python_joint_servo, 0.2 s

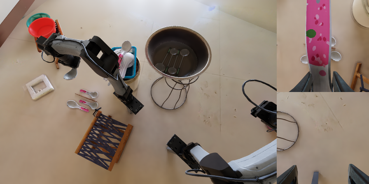R joints -13 77 97 -85 -5 -13, 270 -278 668, 44 -1 -90, 1 -100 2, 59. L joints 109 100 84 -63 10 79, -90 583 504, 10 24 -96, 49 -86 -16, 25. Camera -133 11 1169, 25 24 -94, 69 -72 0
right.servo_j([-0.229, 1.343, 1.701, -1.481, -0.087, -0.219])
right.gripper.move(0.059)
left.servo_j([1.902, 1.741, 1.466, -1.100, 0.178, 1.386])
left.gripper.move(0.025)

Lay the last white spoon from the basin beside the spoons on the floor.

right.gripper.move(0.060)
left.servo_j([2.046, 1.861, 1.422, -0.923, 0.172, 1.309])
left.gripper.move(0.006)
